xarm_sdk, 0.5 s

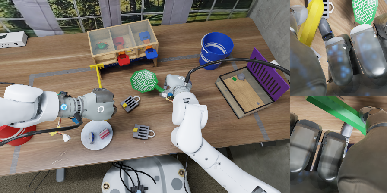R 527 -129 87, 11 16 -98, -81 59 1, 15, tips -53 -149 231, -51 -173 232, -23 -143 136, -2 -144 133, 17 -150 125. L 462 112 164, 70 6 -71, 8 -100 0, 15, tips -75 151 216, -75 176 218, -45 148 126, -24 151 123, -4 157 116. Camera 158 3 772, 46 -6 -89, -15 -99 -1
right.set_servo_cartesian([526.7, -128.5, 87.3, 179.6, 11.3, -126.3])
right.set_gripper_position(135)
right.move_thumb(-53.0, -149.2, 231.1)
right.move_index(-50.9, -173.1, 232.2)
right.move_middle(-23.2, -142.5, 136.3)
right.move_ring(-2.2, -144.2, 133.0)
right.move_little(17.5, -150.2, 125.2)
left.set_servo_cartesian([462.2, 111.7, 164.1, 179.9, -44.7, 4.9])
left.set_gripper_position(134)
left.move_thumb(-74.7, 150.7, 216.3)
left.move_index(-75.4, 175.7, 218.4)
left.move_middle(-44.9, 148.0, 125.7)
left.move_ring(-24.1, 150.6, 123.1)
left.move_little(-4.4, 156.8, 115.8)

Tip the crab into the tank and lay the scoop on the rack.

right.set_servo_cartesian([542.8, -50.4, 92.2, 177.9, 9.9, -121.1])
right.set_gripper_position(0)
right.move_index(-51.2, -173.7, 232.5)
left.set_servo_cartesian([473.9, 82.7, 158.5, 180.0, -42.7, 2.8])
left.set_gripper_position(0)
left.move_thumb(-74.8, 150.0, 216.6)
left.move_index(-75.0, 174.9, 218.1)
